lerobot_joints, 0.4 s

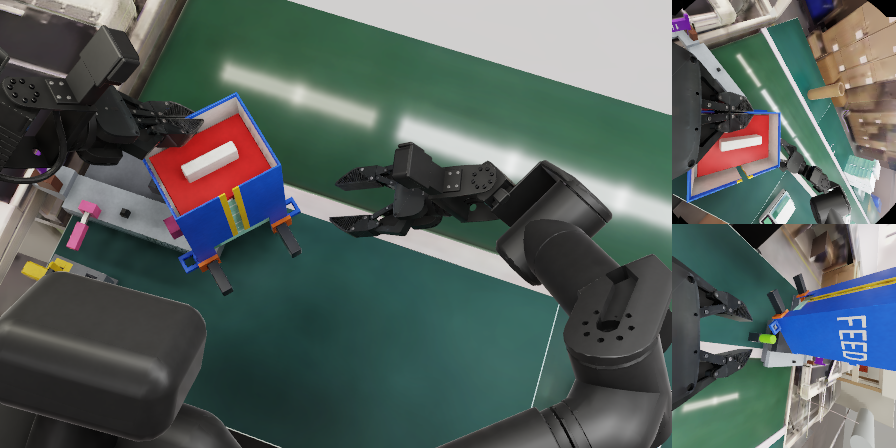R joints 71 -131 -36 -92 -65 -25 45, 430 -91 189, -13 81 -58, 98 19 4, 51. L joints 63 111 89 -137 139 47 43, 390 96 381, 55 -44 -72, -64 -77 -2, 4. Camera 51 -217 1200, 32 11 -94, 34 -94 0
{"right_j1.pos": 71.4, "right_j2.pos": -130.6, "right_j3.pos": -36.4, "right_j4.pos": -91.5, "right_j5.pos": -65.3, "right_j6.pos": -24.6, "right_j7.pos": 45.5, "right_grip.pos": 47, "left_j1.pos": 62.9, "left_j2.pos": 110.6, "left_j3.pos": 89.1, "left_j4.pos": -137.2, "left_j5.pos": 139.0, "left_j6.pos": 47.2, "left_j7.pos": 43.4, "left_grip.pos": 3}

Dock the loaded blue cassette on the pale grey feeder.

{"right_j1.pos": 77.7, "right_j2.pos": -133.6, "right_j3.pos": -37.4, "right_j4.pos": -97.2, "right_j5.pos": -67.9, "right_j6.pos": -22.8, "right_j7.pos": 29.7, "right_grip.pos": 48, "left_j1.pos": 61.0, "left_j2.pos": 105.9, "left_j3.pos": 89.4, "left_j4.pos": -134.9, "left_j5.pos": 141.4, "left_j6.pos": 48.6, "left_j7.pos": 47.1, "left_grip.pos": 0}
